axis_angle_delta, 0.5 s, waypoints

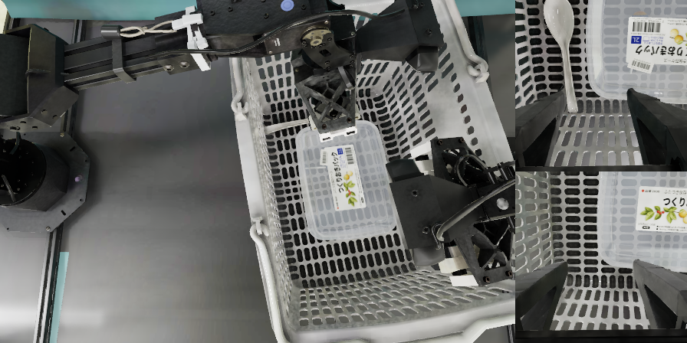R -89 -175 234, -8 29 -95, 98 20 -2, 45. L 85 -81 210, 5 -24 -97, -98 -18 -1, 45. Camera -135 1 684, 24 4 -97, 2 -100 -4

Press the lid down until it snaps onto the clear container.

right position: 0.6 6.7 -4.7; rotation: 0.96 -0.28 0.01 9.7; gripper: 2.3
left position: -0.1 -1.1 -3.2; rotation: 0.24 0.97 0.06 4.9; gripper: 2.4
